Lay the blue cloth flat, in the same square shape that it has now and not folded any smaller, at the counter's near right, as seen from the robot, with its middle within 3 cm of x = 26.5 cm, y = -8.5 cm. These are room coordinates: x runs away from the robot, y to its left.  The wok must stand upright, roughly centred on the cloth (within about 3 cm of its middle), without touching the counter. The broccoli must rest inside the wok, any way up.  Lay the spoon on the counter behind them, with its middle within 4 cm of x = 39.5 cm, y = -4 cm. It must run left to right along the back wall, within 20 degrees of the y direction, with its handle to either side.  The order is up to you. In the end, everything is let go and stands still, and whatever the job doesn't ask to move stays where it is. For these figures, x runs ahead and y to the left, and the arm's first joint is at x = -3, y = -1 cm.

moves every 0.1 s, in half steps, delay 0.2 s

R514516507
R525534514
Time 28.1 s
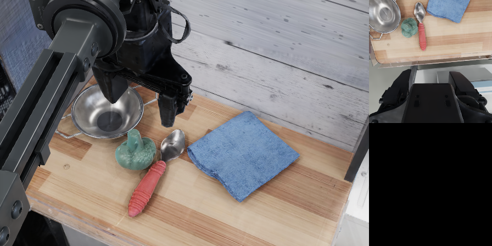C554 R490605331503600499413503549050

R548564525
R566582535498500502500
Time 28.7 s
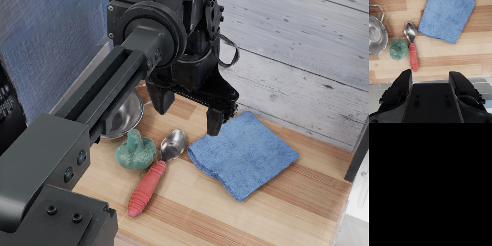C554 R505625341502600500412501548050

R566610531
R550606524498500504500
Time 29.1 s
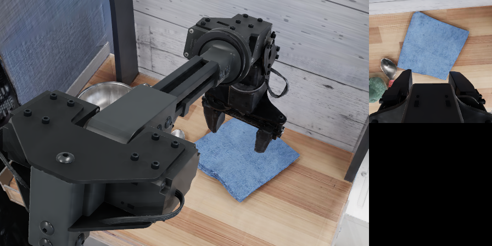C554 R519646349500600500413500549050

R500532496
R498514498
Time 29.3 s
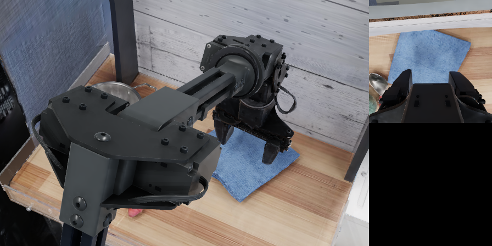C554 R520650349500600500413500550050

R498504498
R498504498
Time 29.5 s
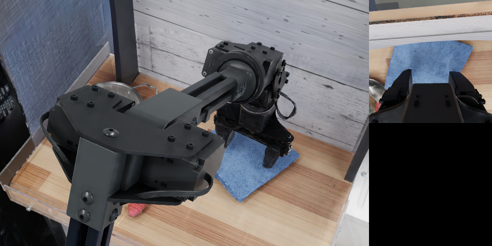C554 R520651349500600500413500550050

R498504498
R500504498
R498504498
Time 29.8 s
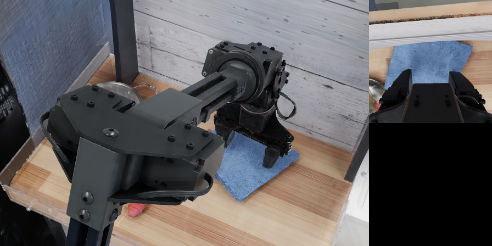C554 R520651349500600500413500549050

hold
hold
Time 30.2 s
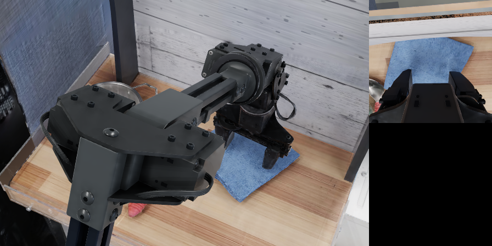C554 R520652349500600500413500549050

hold
R494510504
R483520507
R486522503
R490520503
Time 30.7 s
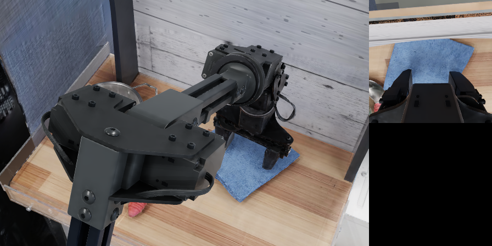C554 R520653349500600501413500549050

R497510490498496500500
R502504474498492500500
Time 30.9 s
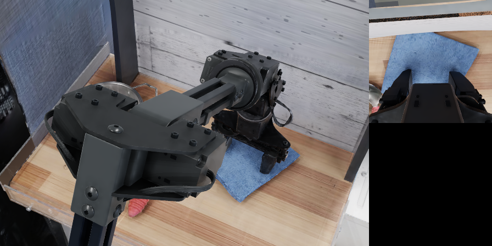C554 R519655349500600501413500549050

R504506448498484502500
R507504426496476502500
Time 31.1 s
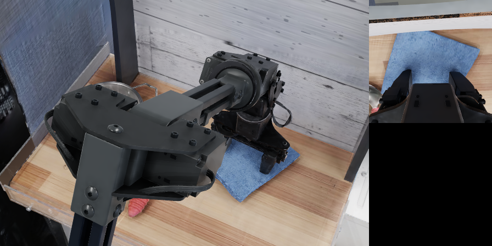C554 R519655349501600502411500546050

R516502415496480502500
R520502411496482502500
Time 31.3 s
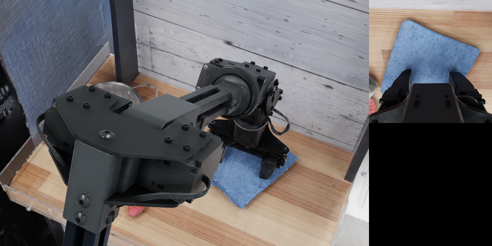C554 R519655343501600502406500535050

R520504411496482502500
R520504413496482502500
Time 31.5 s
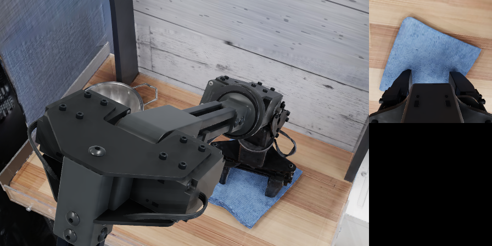C554 R521655336501600502404500527050

R516504421496484502500
R515502431496488502500
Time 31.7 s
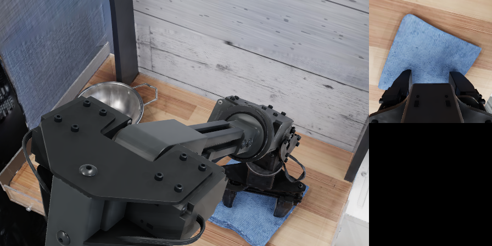C554 R523655327501600502401501516050

R510502449496494502500
R507504462498498502500
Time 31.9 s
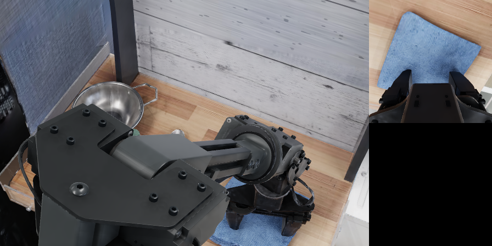C554 R524655323501600501401501511050

R504492476
R503478484
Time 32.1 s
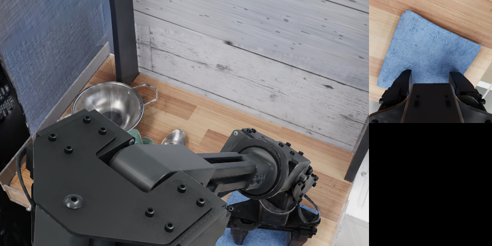C554 R524655320501600501400501510050

R501460492
R500448496
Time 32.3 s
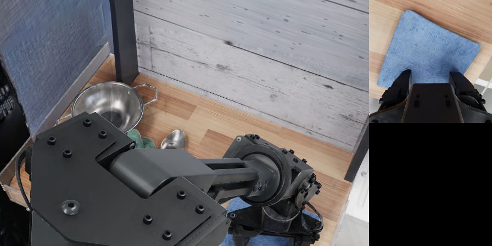C554 R524655318499600500401499511050

R506460502
R506480502
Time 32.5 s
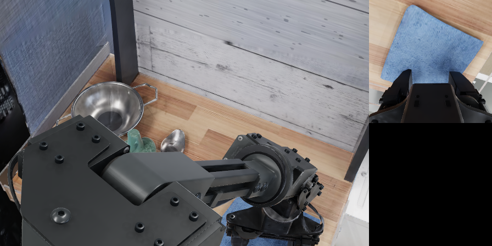C554 R523651317497600498401497511050

R506492500
R504492500
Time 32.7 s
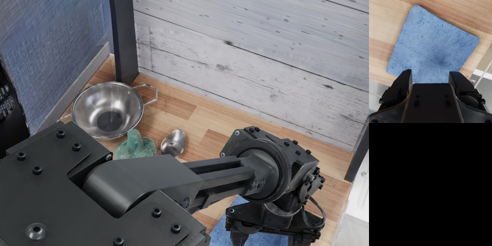C554 R523649317498600499401498511050

R506492500
R504492500
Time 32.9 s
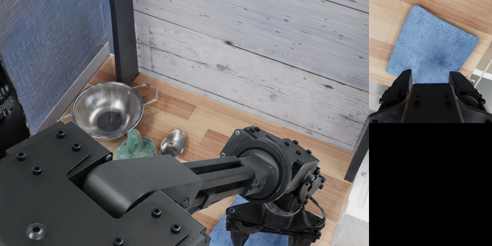C554 R523649317498600499401498511050

R504494500
hold
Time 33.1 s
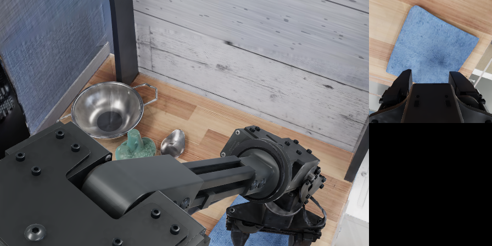C554 R524649317498600499401498511050

hold
hold
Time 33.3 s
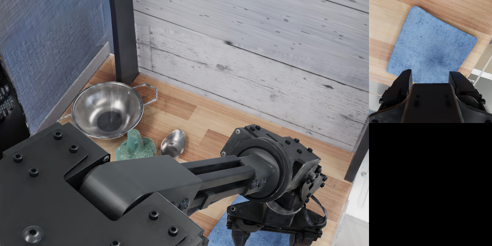C554 R524649317498600500401498511050

hold
R479494511500506500500
R459488519500512498500
R419480537500518498500
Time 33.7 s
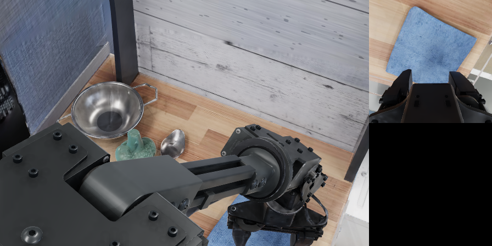C554 R524648317499600500401499514050

R386478550498522502500
R366480559498522502500
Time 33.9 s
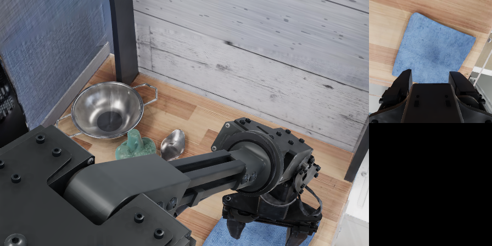C554 R519646320500600500403500525050

R361480563500522500500
R370502555500516500500
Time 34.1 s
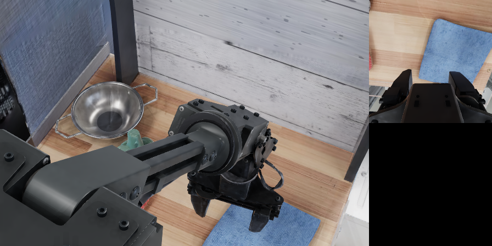C554 R507643326499600500407499538050

R382520548500512498500
R428538527
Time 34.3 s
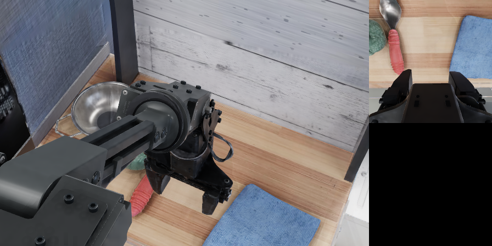C554 R492642332499600499413500549050

R467552508498494502500
R490538497
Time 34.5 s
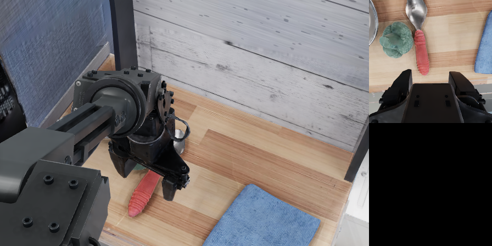C554 R486644335500600500412500548050

R494518494
R494508496
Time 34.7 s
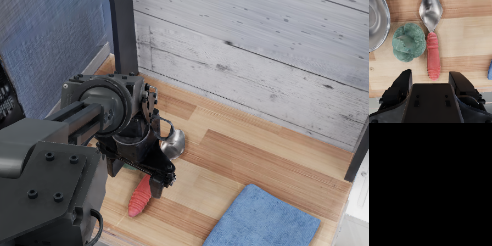C554 R486648335500600500412500548050

R496508498
R496508498
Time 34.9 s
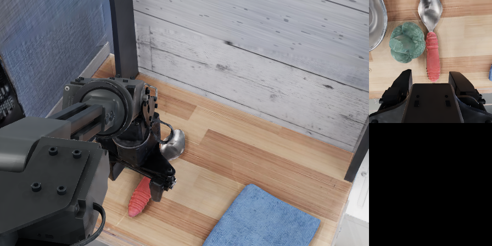C554 R486648335500600500412500548050

R496508496
R496506498
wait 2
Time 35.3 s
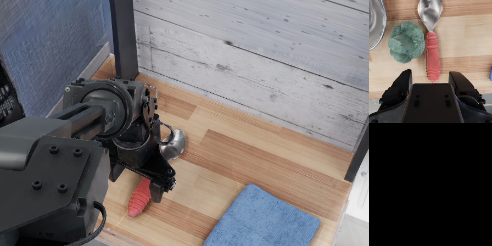C554 R486648335500600500412500548050

hold
hold
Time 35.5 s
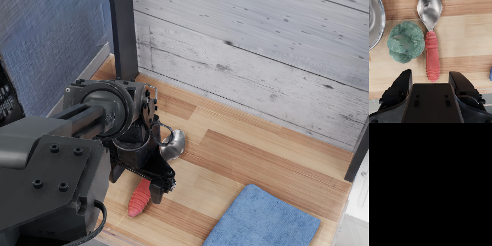C554 R486649335500600500412500548050

R498518500500500500490
R500536498500502500490
R498540496498500500495
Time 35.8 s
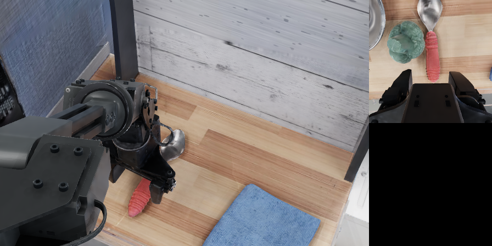C554 R486650336500600501412500548046

R500534496
R500518498
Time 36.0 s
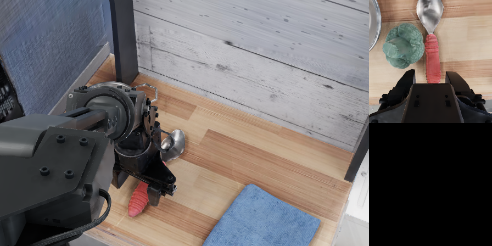C554 R486654335500600500412500548041

R498506496
hold
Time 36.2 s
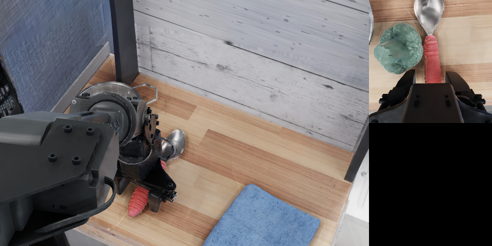C554 R486656335500600500412500548041

hold
hold
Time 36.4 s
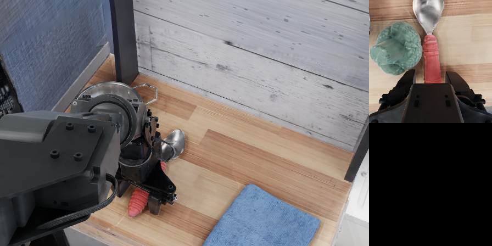C554 R486656335500600499412501548041

hold
R500500500500500500460
R500500500500500500460
R500498502500500500475
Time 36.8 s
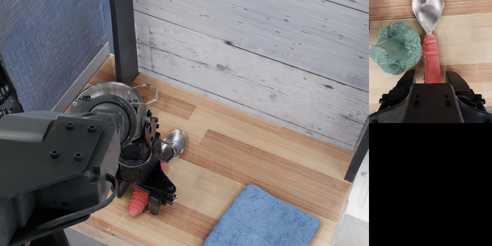C554 R486656335500600499412501548026

R500498502500500500479
R500500500500502500479
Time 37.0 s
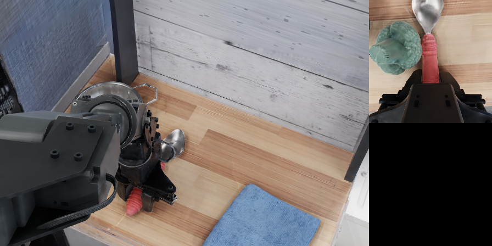C554 R486656335500600499412501548022

R500500500500500500479
R506472500500504500490
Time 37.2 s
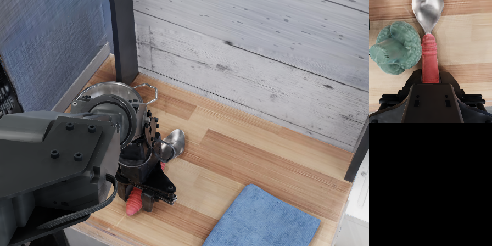C554 R486656335500600499412501548022

R514446499500508500490
R535446518502540500490
R555456542504572498490
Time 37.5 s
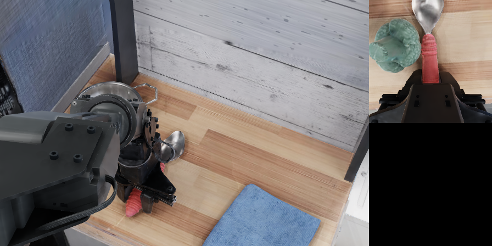C554 R486652334500600497415501553022

R544476527502548498490
R522492508502514498490
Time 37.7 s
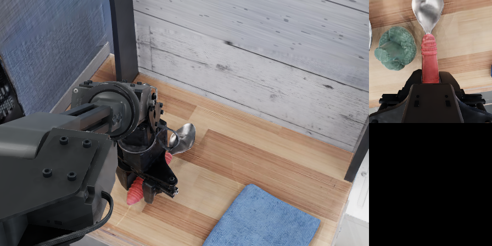C554 R490648338500600499428501569022

R506502498
R504502498
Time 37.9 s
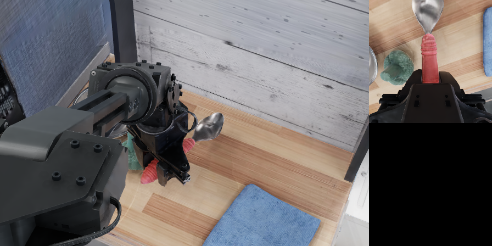C554 R492647339500600500432500573022

R504500500
R504502498
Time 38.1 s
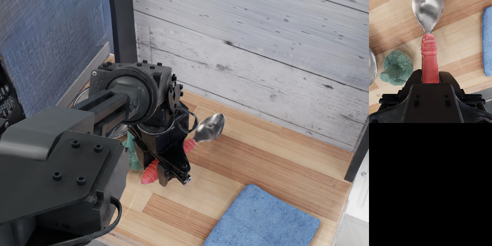C554 R492647339500600500432500574022

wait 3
R514500507500516500490
R523500514500530500490
R540500527500552500490
R550502534500568500490
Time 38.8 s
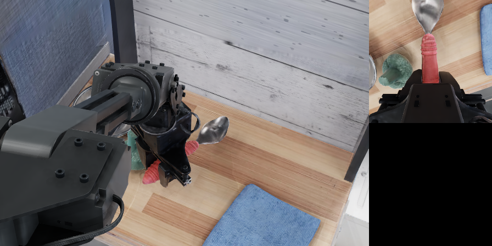C554 R494647340500600500441500581022

R558508538500578500490
R565510541500584500490
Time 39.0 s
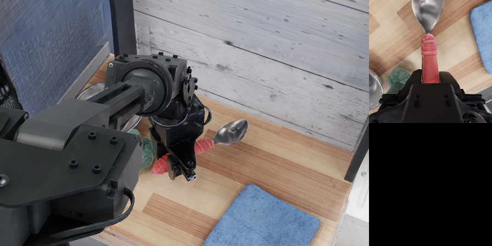C554 R498647344500600500463500593022

R565512543500584500490
R565516541498584502490
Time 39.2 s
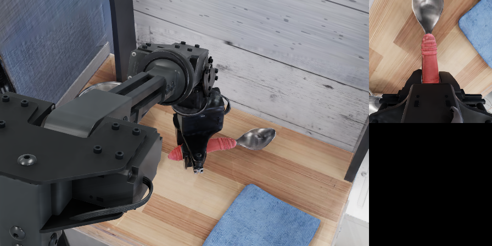C554 R505648349500600500502500600022

R548532529498560502490
R533544516500536500490
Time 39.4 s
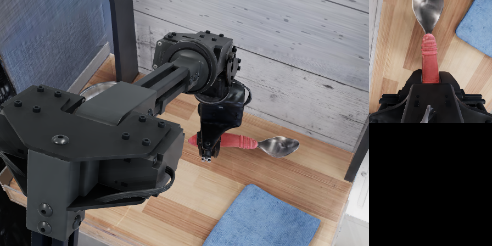C554 R510648353500600500525500597022

R514542505498516500490
R504530504
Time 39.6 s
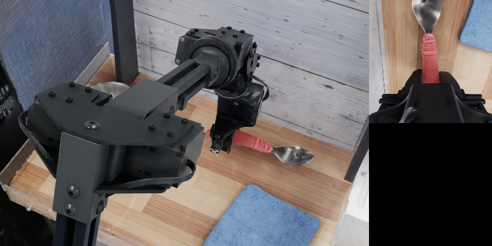C554 R513654354499600498540502592022

R502516504
R502504504
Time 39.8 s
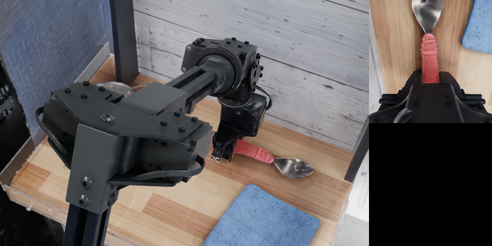C554 R514656354499600497540503591022

R500500504
hold
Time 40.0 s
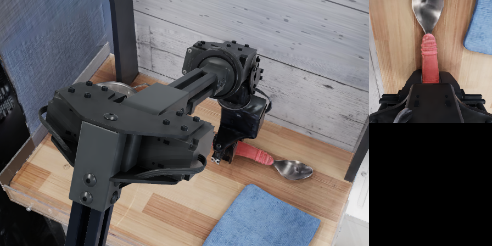C554 R514656354499600498540502591022

hold
hold
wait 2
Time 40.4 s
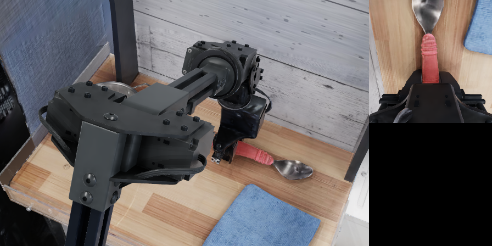C554 R514656355499600498540502591022

hold
R500502500500500500515
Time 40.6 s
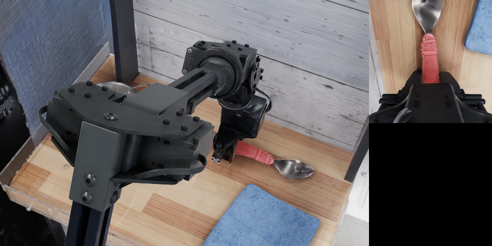C554 R514656355499600498540502591022

R502500500500500500515
R500502500500500500512
hold
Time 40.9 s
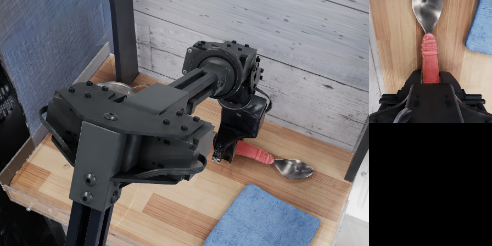C554 R514657355499600498540502591035

hold
hold
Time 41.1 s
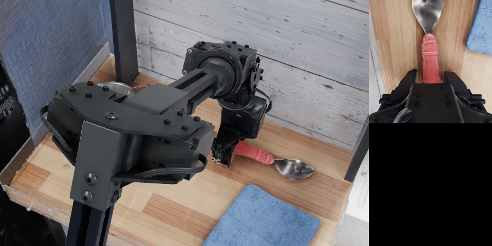C554 R514657355499600498540502592036

hold
R496478500502492500500
R492454501504486498500
R473448508512454497500
R455446515522422496500
R439458516526410500500
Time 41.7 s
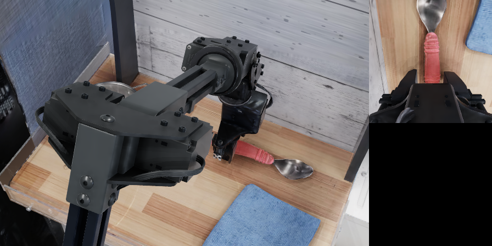C554 R513651355500600504519496598036

R431462519528406504500
R433466517528406508500
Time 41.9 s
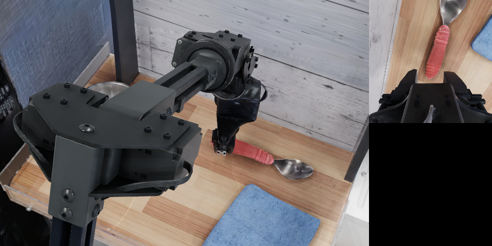C554 R509648356498599510494489599036

R435474516525408512500
R437478516523408516500
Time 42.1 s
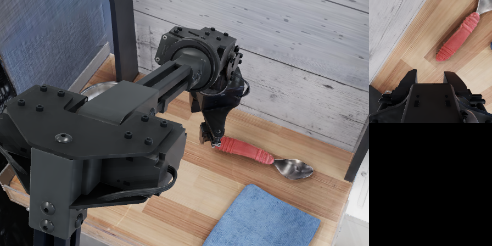C554 R501645359487597520453476585036

R435482512519408519500
R441494512513414521500
